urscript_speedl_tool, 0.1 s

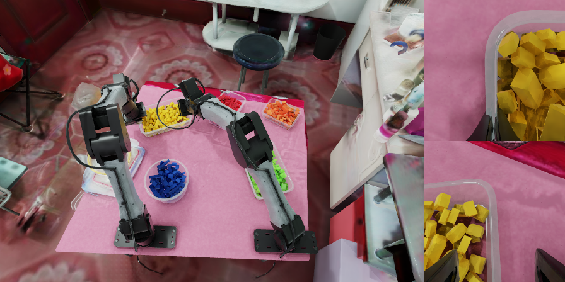R -113 801 680, -29 73 62, 95 11 30, 61. L -323 820 617, 2 97 23, 94 -10 34, 4. Camera 860, -2 85 53, 100 2 0

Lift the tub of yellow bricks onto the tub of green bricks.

speedl(in_tool([-0.015, -0.001, 0.043, 0.03, 0.03, 0.01]), a=5) # right
rq_move(98) # right
speedl(in_tool([0.000, 0.000, 0.000, 0.00, 0.00, 0.00]), a=5) # left
rq_move(255) # left
